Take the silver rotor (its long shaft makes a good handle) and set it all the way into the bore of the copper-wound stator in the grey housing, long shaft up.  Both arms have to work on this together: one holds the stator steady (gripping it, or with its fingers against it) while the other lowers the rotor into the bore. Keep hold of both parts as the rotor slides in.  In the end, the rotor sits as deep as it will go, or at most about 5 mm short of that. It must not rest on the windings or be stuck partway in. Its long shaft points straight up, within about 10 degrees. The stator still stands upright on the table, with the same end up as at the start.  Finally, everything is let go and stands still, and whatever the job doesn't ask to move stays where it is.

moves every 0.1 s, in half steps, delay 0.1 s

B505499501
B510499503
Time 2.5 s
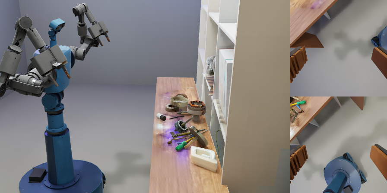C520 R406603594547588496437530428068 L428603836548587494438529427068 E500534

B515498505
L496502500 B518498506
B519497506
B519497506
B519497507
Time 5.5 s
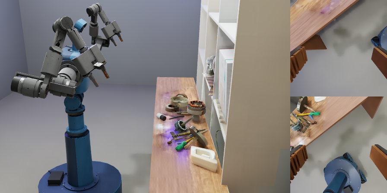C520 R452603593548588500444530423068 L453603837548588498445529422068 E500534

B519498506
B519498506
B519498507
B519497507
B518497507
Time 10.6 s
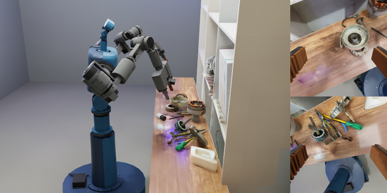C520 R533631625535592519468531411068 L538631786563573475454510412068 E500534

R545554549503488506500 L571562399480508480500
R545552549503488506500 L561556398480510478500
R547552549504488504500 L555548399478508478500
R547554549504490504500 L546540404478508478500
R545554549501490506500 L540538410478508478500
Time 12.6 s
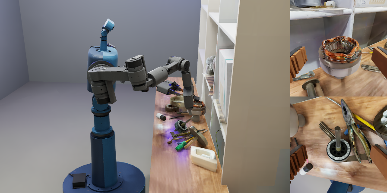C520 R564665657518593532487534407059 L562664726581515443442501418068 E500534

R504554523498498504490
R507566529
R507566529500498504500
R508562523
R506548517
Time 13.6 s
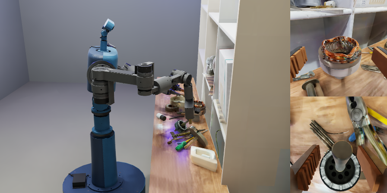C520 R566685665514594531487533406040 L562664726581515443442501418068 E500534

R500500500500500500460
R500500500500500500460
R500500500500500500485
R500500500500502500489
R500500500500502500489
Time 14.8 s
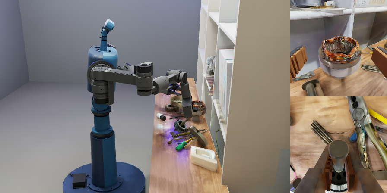C520 R564684666522594527489530405011 L562664726581515443442501418068 E500534

R474462515482498466490
R472454519482498464490
R496432536486486466490
R522410555491472471490
R537400564495466473490
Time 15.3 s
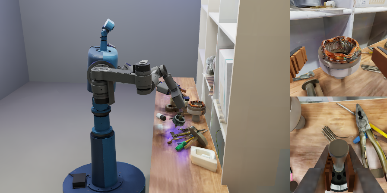C520 R560670672547587517504517401011 L562664726581515443442501418068 E500534

R541400565496466477490
R543402569496466477490
R543408571496466477490
R548424580496468477490
R551438586496470479490
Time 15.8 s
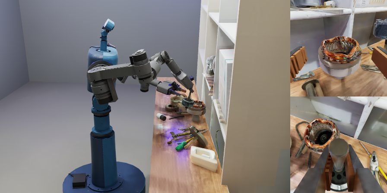C520 R572646690557576530538508408011 L562664726581515443442501418068 E500534

R553464588498474484490
R551486588499478486490
R537498568499486490490
R525500547499492494490
R512500521
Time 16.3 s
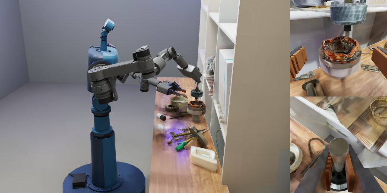C520 R584639710560570540555500417011 L562664726581515443442501418068 E500534

R501500506
hold
hold
hold
R502500502502500498490 L504516498504500504500
R502504502504500496490 L507532495507500509500
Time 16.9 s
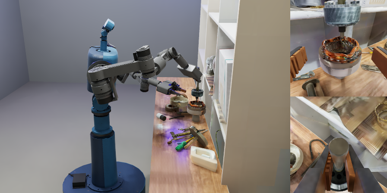C520 R585640712560569541557499418011 L562665726581516443443501418068 E500534

R502510500 L511552489510500515500
R502516498502500496490 L516568486512500521500
R502518500 L516568482512500521500
R502518500 L516564480512500519500
R500518500 L520550480508500515500
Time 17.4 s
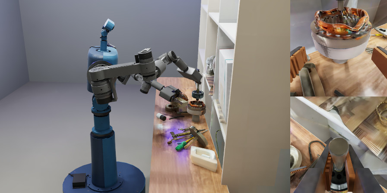C520 R585643713561567542557500418011 L566680723577534446443501418068 E500534

R500518500 L524538481507500511500
R500516500 L520524482503500506500
R500514500 L514512483
R500506500 L509506491
L502502496
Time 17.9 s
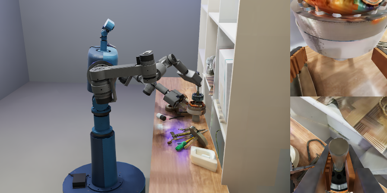C520 R585647712561567542557500418011 L571688720575542448443500418068 E500534

hold
hold
L498500498500500500482
L496500496500500500482
L496500496500500500493
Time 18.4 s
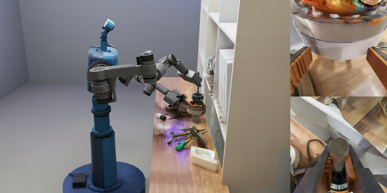C520 R585647712561567542557500418011 L571688719575541448443500418055 E500534

hold
hold
L500498500
L500498498
L502498498
hold
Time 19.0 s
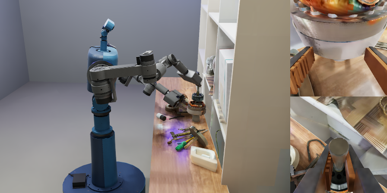C520 R585647712562567542557500418011 L571688719575542448443500418052 E500534

hold
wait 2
R498506500
R496510502
R498516500 L500498500
R500518500
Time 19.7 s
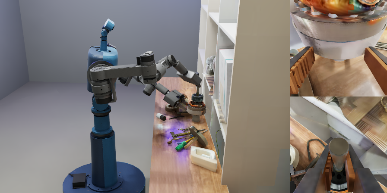C520 R585648713562567542557500418011 L571687719575542448443500418052 E500534

R500524500
R500528500
R500530500
R500528498 L500500498
R500528498
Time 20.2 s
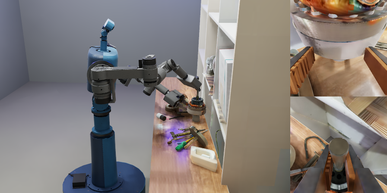C520 R585655713562567542557500418011 L571687719575542448443500418052 E500534

R500530500
R500530500
R498530500
R498524500
R500520500
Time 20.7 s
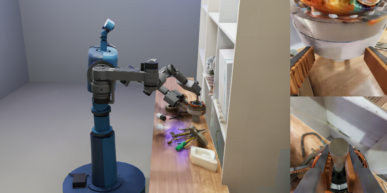C520 R585662713562567542557500418011 L571687719575542448443500418052 E500534

R500514500 L500498500
R500512500
R500506500
hold
hold
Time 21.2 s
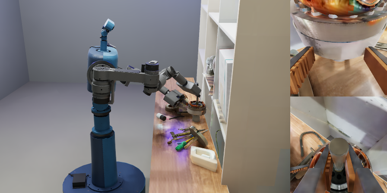C520 R585664713562566542557500418011 L571687719575542448443500418052 E500534

hold
R500502500500500500537 L500500500500500500517
R500500498500500500537 L500500500500500500517
R500500500500500502520 L500500500500500500505
hold
hold
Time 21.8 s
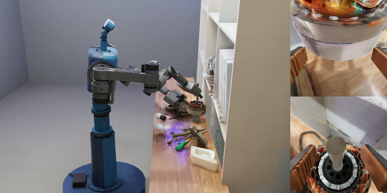C520 R585664712562566542556500417048 L571687719575542448443500418068 E500534

hold
R491492493 L491494507
R483484488 L478490514
R476470479 L474474521497500494500
R469462474 L471460525491500487500
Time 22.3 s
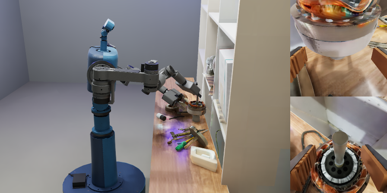C520 R582662711561566542557500418048 L568684720575540447442500418068 E500534

R467460472 L473452525488500481500
R467460472 L474446521486500478500
R474468477 L480458516490500483500
R482478484 L487470513493500487500
R493490491 L493486507497500494500
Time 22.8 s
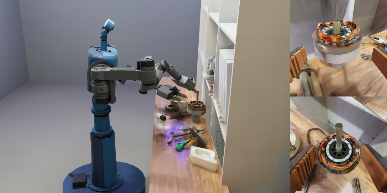C520 R574653705562566542557500418048 L562672725580523444443500418068 E500534

R498496498 L500496502
hold
hold
hold
hold
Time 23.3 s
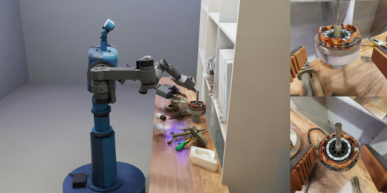C520 R574652705562566542557500418048 L561671725580521444443500418068 E500534

hold
hold
hold
hold
hold
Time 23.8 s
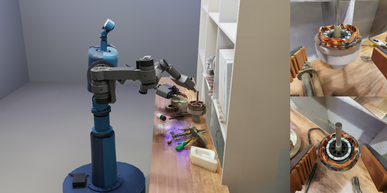C520 R573652705562566542557500418048 L561671725580521444443500418068 E500534

hold
hold
hold
hold
hold
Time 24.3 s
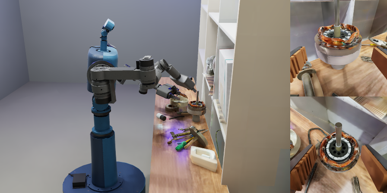C520 R573652705562566542557500418048 L561671725580521444443500418068 E500534

done
